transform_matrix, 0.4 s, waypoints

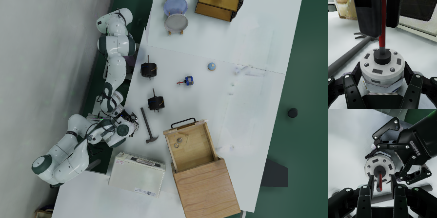R 287 -307 112, -1 1 -100, -33 94 2, 31. L 296 -314 27, 80 -55 -26, -57 -82 0, 76. Camera 503 -193 1554, -1 5 -100, 97 25 0
right matrix: -0.943 -0.331 -0.012 0.287 -0.332 0.943 0.014 -0.307 0.007 0.017 -1.000 0.112; gripper: 0.031
left matrix: 0.210 -0.567 0.796 0.296 -0.149 -0.824 -0.547 -0.314 0.966 -0.004 -0.257 0.027; gripper: 0.076

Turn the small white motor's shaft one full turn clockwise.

right matrix: -0.950 -0.312 0.001 0.291 -0.312 0.950 0.002 -0.310 -0.001 0.001 -1.000 0.113; gripper: 0.000
left matrix: 0.210 -0.565 0.798 0.300 -0.150 -0.825 -0.545 -0.313 0.966 -0.005 -0.258 0.025; gripper: 0.036
